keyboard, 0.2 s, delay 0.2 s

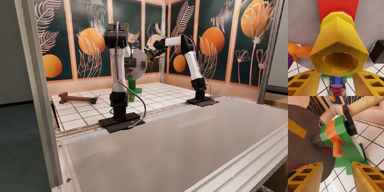R 4 52 1368, -87 43 -24, 1 51 86, 44. L -105 82 1188, 0 26 96, 100 1 -1, 47. Camera 328, 0 26 96, 100 0 0

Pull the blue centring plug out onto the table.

R> x1 L> x42
